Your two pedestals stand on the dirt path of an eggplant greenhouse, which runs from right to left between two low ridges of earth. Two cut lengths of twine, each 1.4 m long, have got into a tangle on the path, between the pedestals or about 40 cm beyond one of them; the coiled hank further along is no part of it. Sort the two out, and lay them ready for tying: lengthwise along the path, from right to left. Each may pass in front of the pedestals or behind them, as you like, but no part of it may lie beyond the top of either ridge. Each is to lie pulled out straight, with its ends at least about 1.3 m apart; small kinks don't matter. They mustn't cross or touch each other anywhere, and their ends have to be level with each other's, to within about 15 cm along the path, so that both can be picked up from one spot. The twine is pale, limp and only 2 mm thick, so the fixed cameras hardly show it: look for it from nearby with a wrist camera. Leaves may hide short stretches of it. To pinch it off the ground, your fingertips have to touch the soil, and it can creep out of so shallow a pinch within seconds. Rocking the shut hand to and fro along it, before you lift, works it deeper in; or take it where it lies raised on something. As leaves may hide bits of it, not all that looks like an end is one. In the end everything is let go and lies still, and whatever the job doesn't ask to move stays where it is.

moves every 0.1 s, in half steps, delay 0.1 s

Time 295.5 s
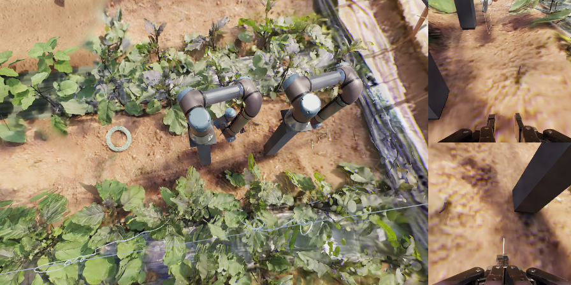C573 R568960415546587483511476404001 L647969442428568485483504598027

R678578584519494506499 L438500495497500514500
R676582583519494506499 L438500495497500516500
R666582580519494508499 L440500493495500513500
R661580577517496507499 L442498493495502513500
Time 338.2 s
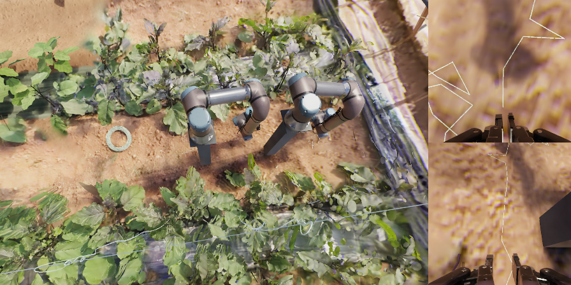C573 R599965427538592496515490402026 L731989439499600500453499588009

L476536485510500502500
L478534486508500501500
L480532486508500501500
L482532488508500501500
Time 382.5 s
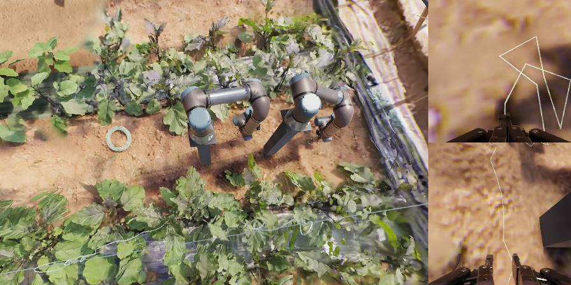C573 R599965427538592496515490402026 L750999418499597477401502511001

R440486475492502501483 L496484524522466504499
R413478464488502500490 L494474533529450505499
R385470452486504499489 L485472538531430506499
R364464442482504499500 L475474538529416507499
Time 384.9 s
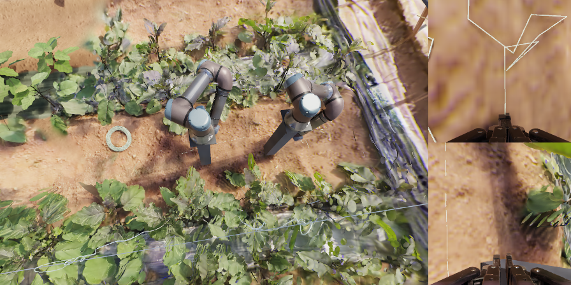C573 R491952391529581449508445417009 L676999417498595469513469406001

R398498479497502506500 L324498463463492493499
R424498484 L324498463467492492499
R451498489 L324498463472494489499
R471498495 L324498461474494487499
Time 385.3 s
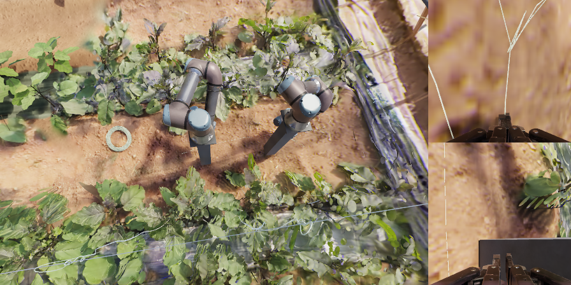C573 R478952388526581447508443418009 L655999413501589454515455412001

R484498497 L324498461480496486499
R492498499 L324498461484496487499
L324498461490496486499
L324498461496496487499
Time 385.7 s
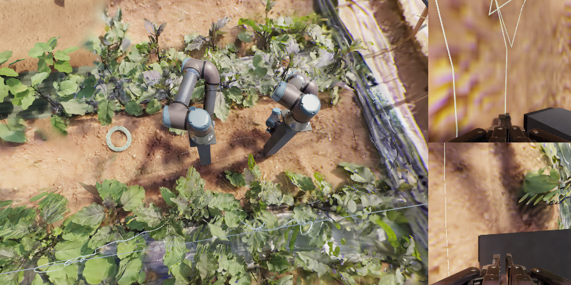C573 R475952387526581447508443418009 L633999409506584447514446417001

L326498464504496489499
L326498464512496490499
L326500464520496491499
L326502464526496493499
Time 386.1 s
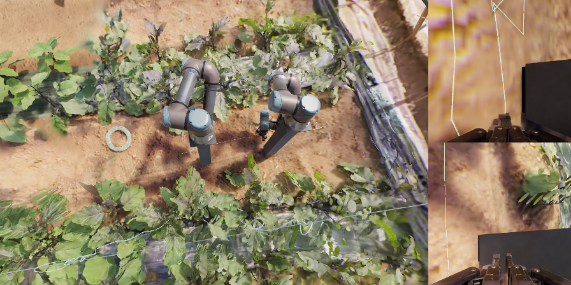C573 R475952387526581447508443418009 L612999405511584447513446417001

L323504465536496494499
L323506465541496497499
L327510466547496499499
L331512467551496501499
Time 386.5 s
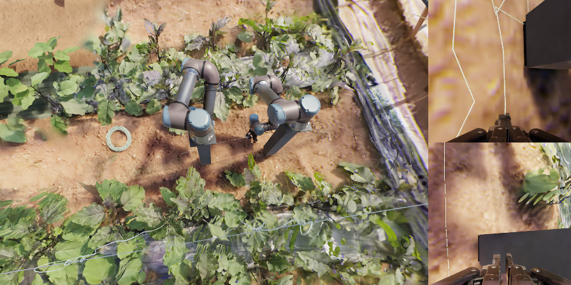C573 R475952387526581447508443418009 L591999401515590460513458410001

L351512470548496503499
L366512475546498504499
L396508481536498505499
L419506485528498505499
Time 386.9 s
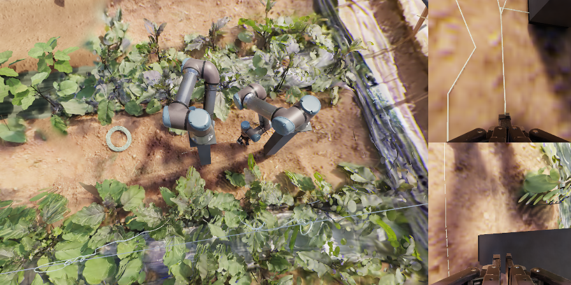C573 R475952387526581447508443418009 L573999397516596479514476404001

L447504492518498503499
L466502496512498502499
L480500500506500501499
L487500502
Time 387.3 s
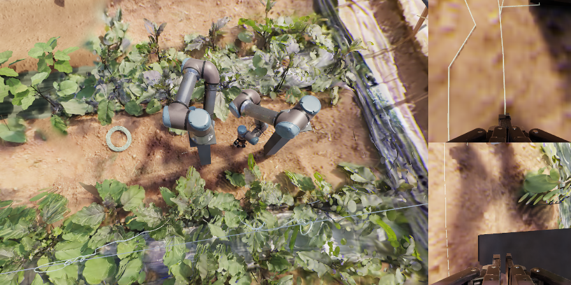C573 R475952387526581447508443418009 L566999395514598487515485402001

L491500504
L493500505
L495500503
L498500502
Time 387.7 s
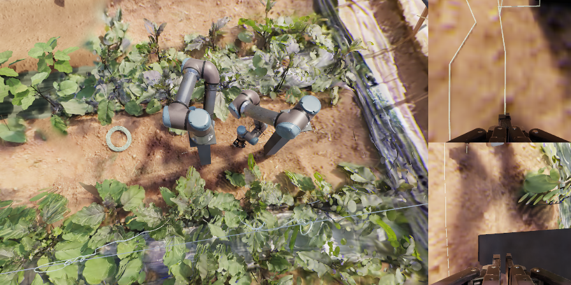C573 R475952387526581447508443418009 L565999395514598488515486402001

hold
hold
hold
hold
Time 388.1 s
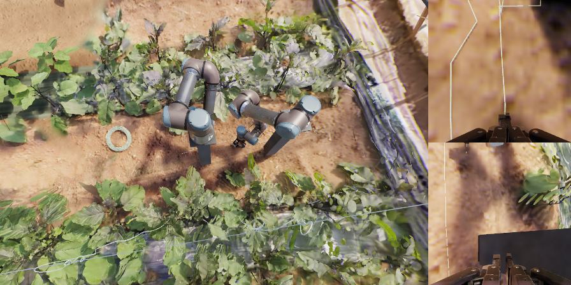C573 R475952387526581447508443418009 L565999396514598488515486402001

hold
hold
hold
hold
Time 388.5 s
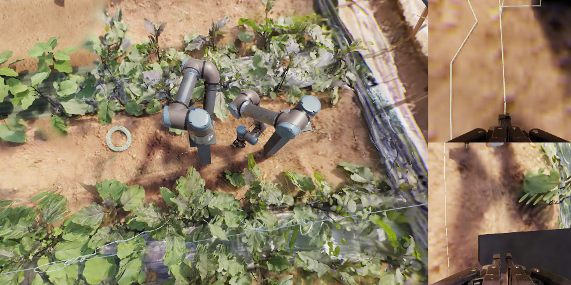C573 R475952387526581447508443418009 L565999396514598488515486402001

hold
hold
hold
hold
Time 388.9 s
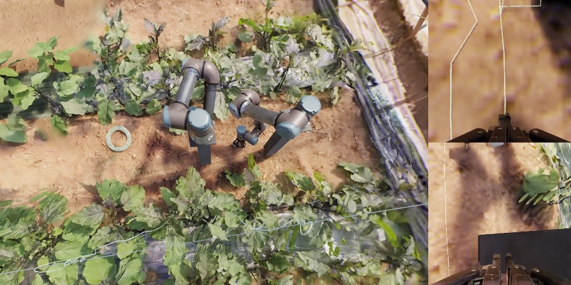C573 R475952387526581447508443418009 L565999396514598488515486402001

hold
hold
hold
hold
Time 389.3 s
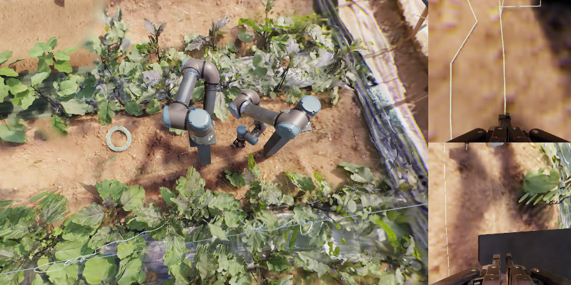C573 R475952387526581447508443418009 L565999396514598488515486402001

hold
hold
hold
hold
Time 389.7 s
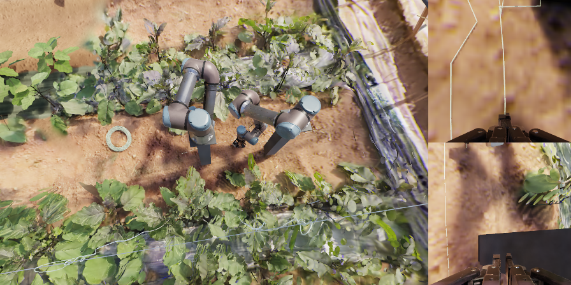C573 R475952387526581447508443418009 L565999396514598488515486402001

hold
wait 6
L508486503496500501499
L517470507491500502499
L538440513480500507499
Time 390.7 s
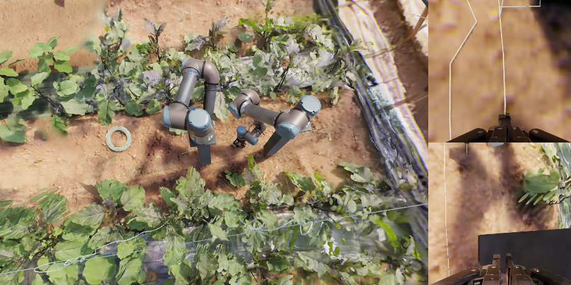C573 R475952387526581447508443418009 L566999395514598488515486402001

L553412522472502509499
L576388526463502513499
L594370530459504515499
L610366533458504517499
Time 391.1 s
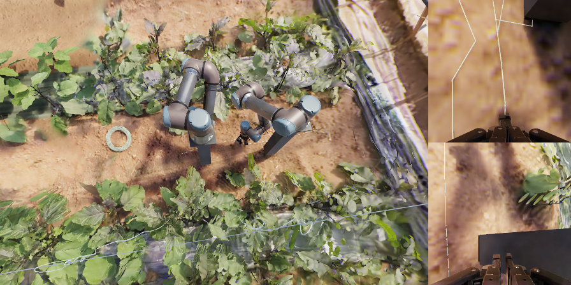C573 R475952387526581447508443418009 L572995397511597477515475404001

L622364533458504519499
L634370533460504519499
L642374533462504519499
L649378532464504520499
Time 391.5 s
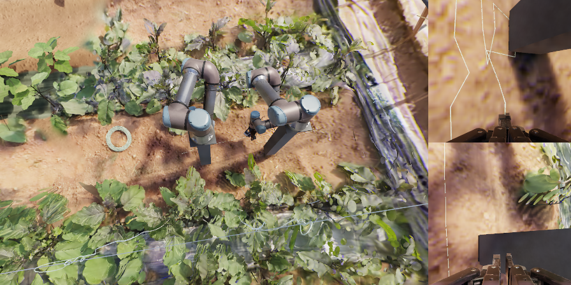C573 R475952387526581447508443418009 L587979401505592460516460410001

L653382532468504520499
L653382530472504521499
L653382528476506520499
L654378526482506521499
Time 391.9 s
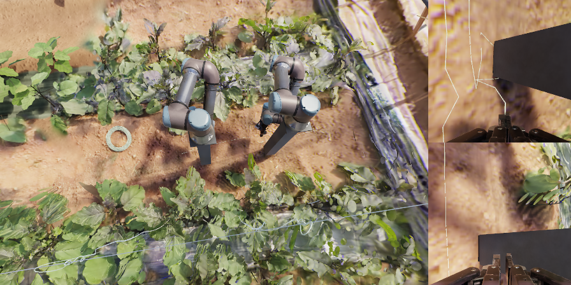C573 R475952387526581447508443418009 L605965405497585448518449416001

L652376524486506522499
L651372522494506523499
L649370521498508524499
L645366519503508525499
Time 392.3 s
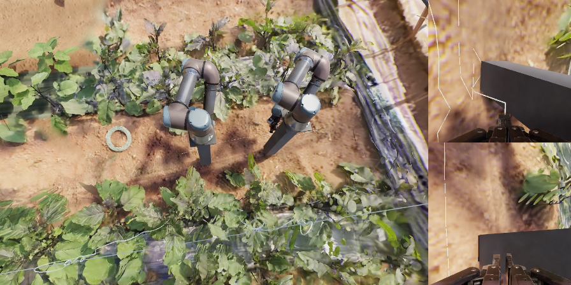C573 R475952387526581447508443418009 L623950409488581443521446419001

L643364516509510526499
L640362514511510527499
L638360511515510527499
L636356511515510527499
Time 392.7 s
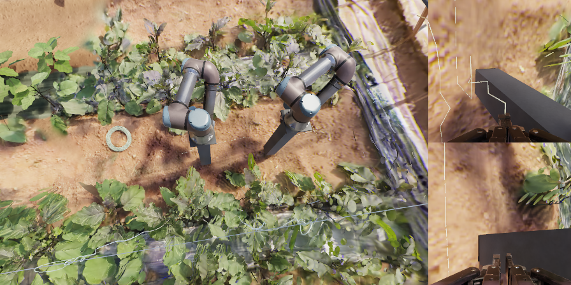C573 R475952387526581447508443418009 L640934411476580445523450416001

L635354509517510528499
L631350506517510528499
L627348505519510528499
L622344502521512528499
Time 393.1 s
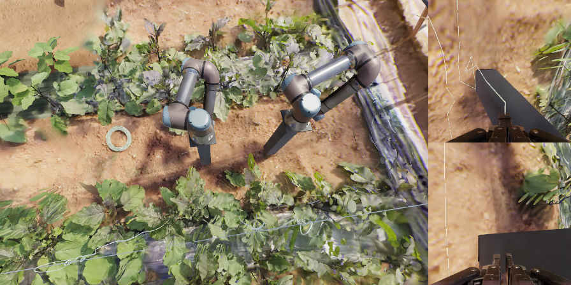C573 R475952387526581447508443418009 L656917413465580452525459412001

L618342501521512528499
L614338499523512529499
L613336496523512529499
L607340495523512529499
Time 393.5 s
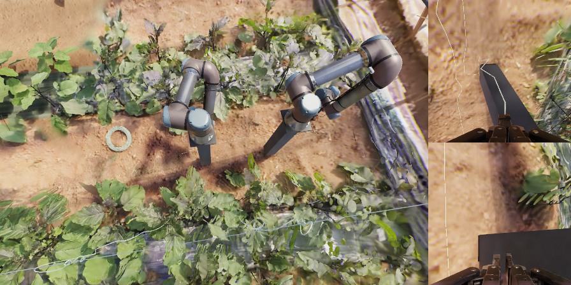C573 R475952387526581447508443418009 L670898413453579461525470408001

L603344495521512528499
L591360494520510524499
L578376494516510521499
L562402497513508517499
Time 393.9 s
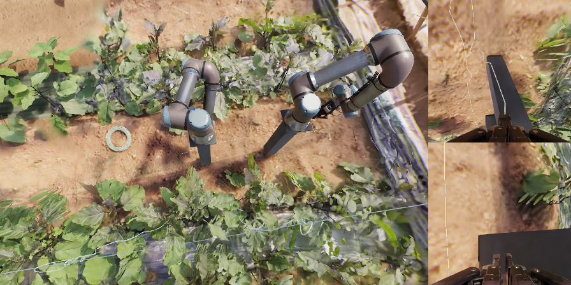C573 R475952387526581447508443418009 L682880413442576471523481405001

L547426497510506512499
L531452498507504507499
L520470500503502505499
L512484500
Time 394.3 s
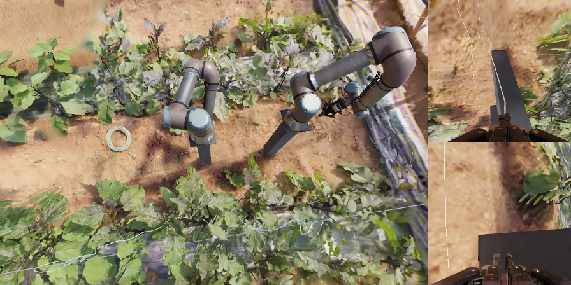C573 R475952387526581447508443418009 L688871413437573476522487403001

L508490499
L504494499
L504496499
hold
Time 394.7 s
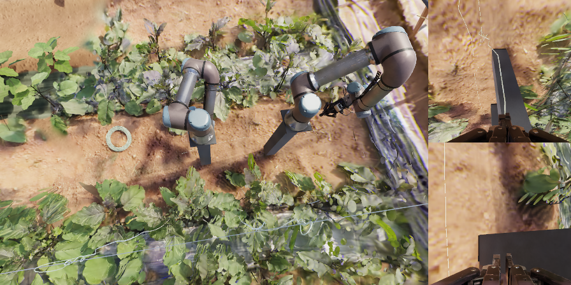C573 R475952387526581447508443418009 L689869413436573476522487403001

hold
hold
hold
hold
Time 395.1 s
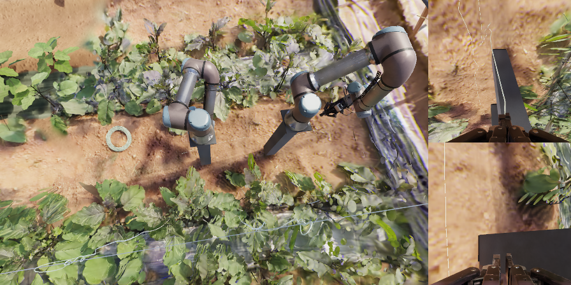C573 R475952387526581447508443418009 L690869413436573476521487403001

hold
hold
hold
hold
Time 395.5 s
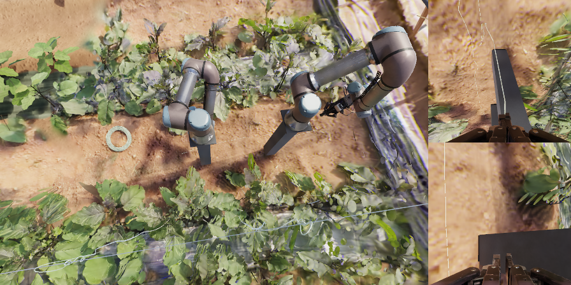C573 R475952387526581447508443418009 L690869413436573476521487403001

L500518500502500498499
L504534499503500496499
L509570498505500493500
L513600496506500489500
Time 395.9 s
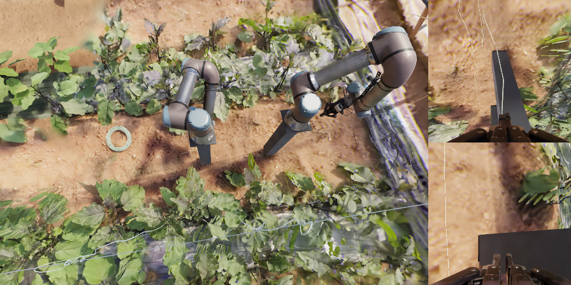C573 R475952387526581447508443418009 L690871412437574476521487403000

L517632495508502487500
L523654494509502483500
L525670495510502481500
L526678493510502481500
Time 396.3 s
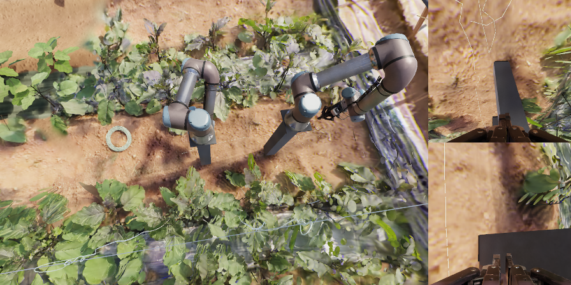C573 R475952387526581447508443418009 L693885412441578479520489403000

L523684494510502479500
L523686494510500479500
L519688495510500479500
L515688497508500479500
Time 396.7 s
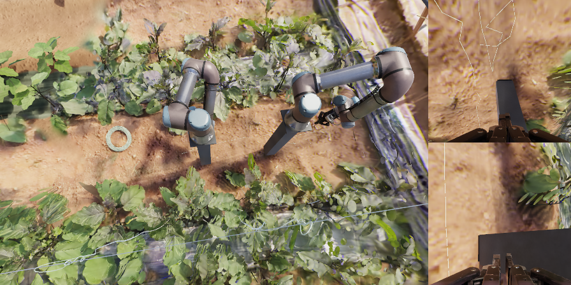C573 R475952387526581447508443418009 L696907411448583483519492402000

L509688498508500477500
L504688499506500477500
L498688502505500474500
L493688503505500474500
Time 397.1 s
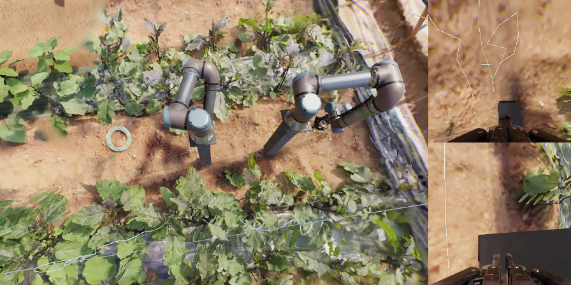C573 R475952387526581447508443418009 L698929411456589485518493402000

L491688504503498472500
L489688504503498472500
L477686504499498471500
L466684506497498473500
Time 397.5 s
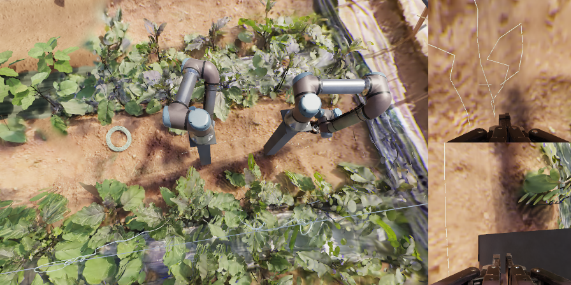C573 R475952387526581447508443418009 L698952411467593486518492402000

L446676506489496473500
L428670507483496472500
L405656509474494475500
L388646510468494476500
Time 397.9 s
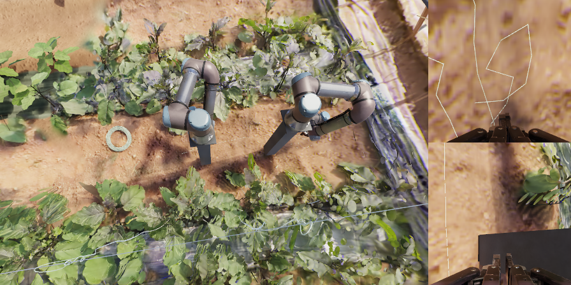C573 R475952387526581447508443418009 L693973412478596482518486403000

L371630507464494477500
L359618504462494477500
L346600498462494477500
L336586494464494477500
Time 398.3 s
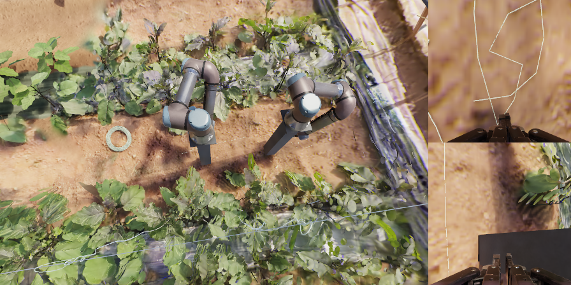C573 R475952387526581447508443418009 L678990413488594468518471406000

L328566486468494478500
L323550479469494478500
L320534475471494478500
L318524470473494479500
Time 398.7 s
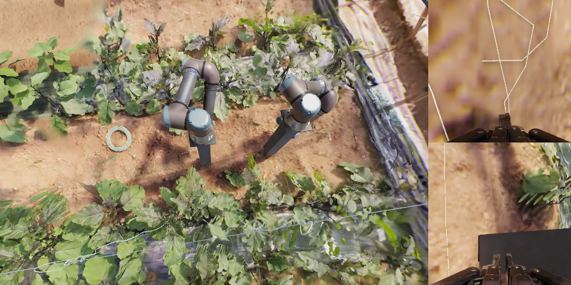C573 R475952387526581447508443418009 L658998413497589455517456412000

L317516466477494480500
L317512464481494480500
L318510462489496484500
L318508460495496485500
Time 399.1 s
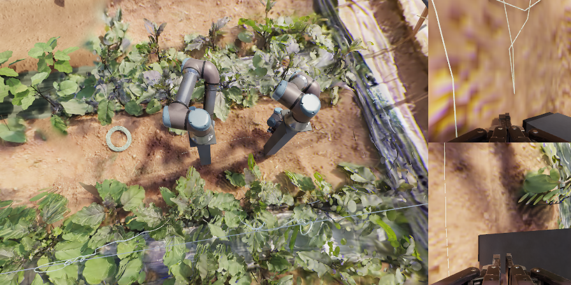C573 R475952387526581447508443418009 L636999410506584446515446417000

L317506458505496487500
L317504456510496488500
L319502458520496490500
L319504458526496493500
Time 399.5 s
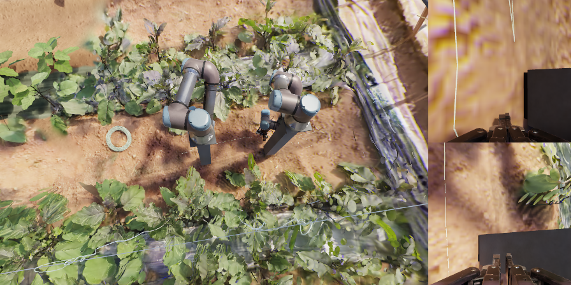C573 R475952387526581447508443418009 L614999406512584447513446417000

L319506456534496494500
L317510456539496497500
L323512455547496501500
L329516454551496501500
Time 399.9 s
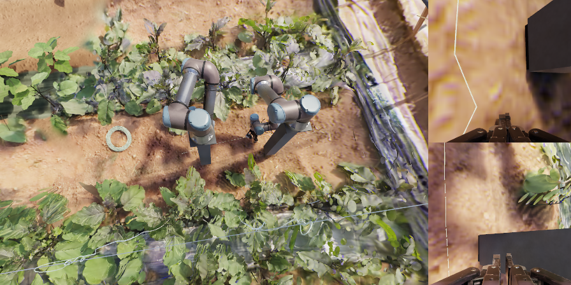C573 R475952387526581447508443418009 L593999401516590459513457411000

L349516460548496503500
L366516463546496504500
L396512470536498505500
L421510477528498505500
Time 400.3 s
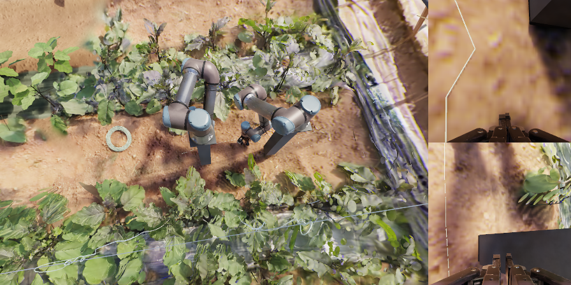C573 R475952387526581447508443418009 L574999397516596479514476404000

L448506486518498503500
L469504492512498502500
L482502497506500501500
L490500498
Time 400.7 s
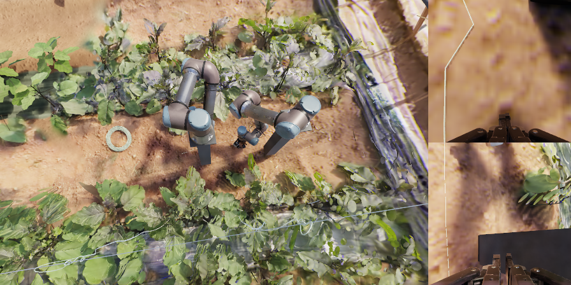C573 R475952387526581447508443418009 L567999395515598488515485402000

L494500499
L496500499
hold
hold
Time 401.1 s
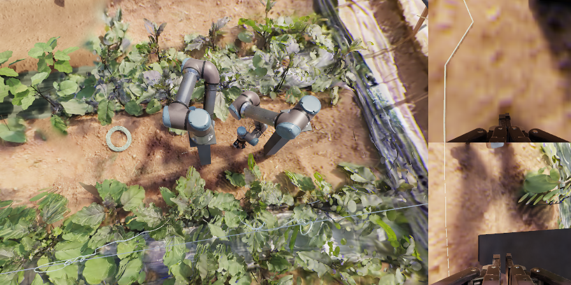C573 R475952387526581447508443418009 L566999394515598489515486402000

hold
hold
hold
L504482509496500499514
L509464518492500499508
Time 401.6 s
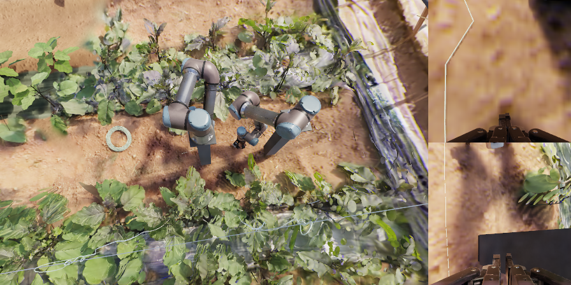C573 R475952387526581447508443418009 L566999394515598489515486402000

L530430538482500499508
L549402556474502499508
L592396576467502500500
L630398587463504503500
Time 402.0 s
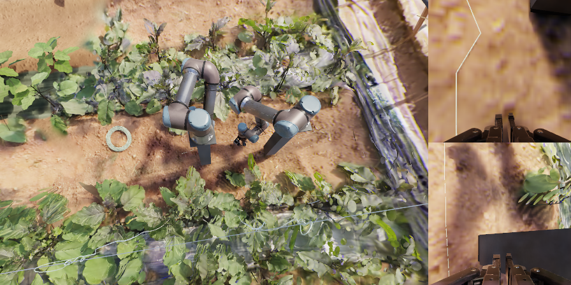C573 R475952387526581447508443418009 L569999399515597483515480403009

L667416588462506505500
L692434584462508505500
L710452574466512506500
L718466563469516504500
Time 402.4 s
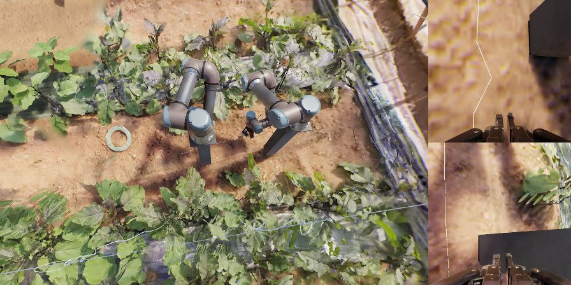C573 R475952387526581447508443418009 L587988410514594468513466407008

L726476552477524504500
L730484545486530501500
L734488535496540499500
L733490527505548497500
